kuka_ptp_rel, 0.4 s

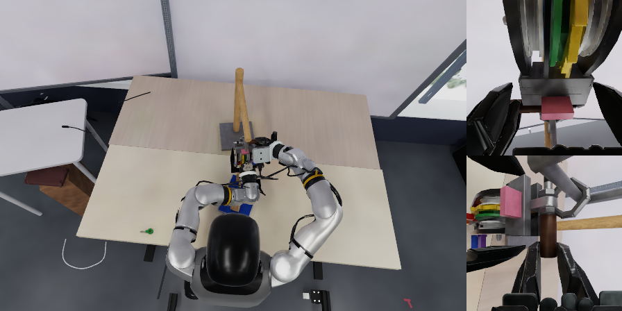R joints -115 -60 117 20 45 -19 23, 424 -63 230, 62 59 -52, 58 9 81, 16. L joints -90 10 -106 21 93 32 -90, 408 -20 193, 98 17 10, -17 98 0, 80. Camera -91 8 1041, 49 1 -87, 7 -100 2

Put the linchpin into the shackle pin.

R: GRIP(0.0)
L: PTP_REL {A1 6.27, A2 7.57, A3 7.42, A4 -14.38, A5 13.00, A6 -6.09, A7 -0.69}
L: GRIP(81.5)
